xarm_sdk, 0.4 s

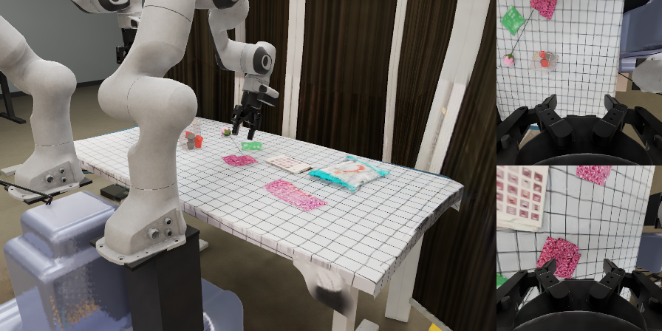R 504 -106 105, -41 0 -91, -91 0 41, 85. L 340 249 314, 3 0 -100, -100 0 -3, 85. Camera -533 -980 524, 72 59 -37, 63 -77 0
right.set_servo_cartesian([503.6, -105.7, 105.2, 155.9, 0.0, -89.8])
right.set_gripper_position(849)
left.set_servo_cartesian([340.4, 249.3, 314.5, -178.0, -0.1, -90.1])
left.set_gripper_position(850)

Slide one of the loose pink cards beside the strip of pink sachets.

right.set_servo_cartesian([513.6, -98.7, 96.7, 156.0, -0.2, -89.9])
